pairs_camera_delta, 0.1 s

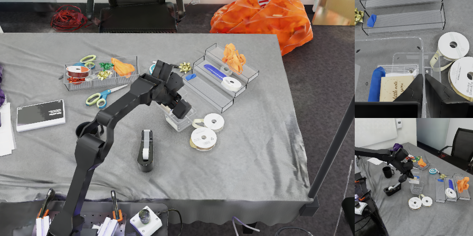R -2 -68 1330, 44 9 89, 66 64 -39, 0. Camera 1176, -1 -62 -78

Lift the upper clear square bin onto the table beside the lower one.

position x=-51 y=-7 z=+6 rotation rx=-0.1 ry=-2.3 rz=-3.1 grip=-1
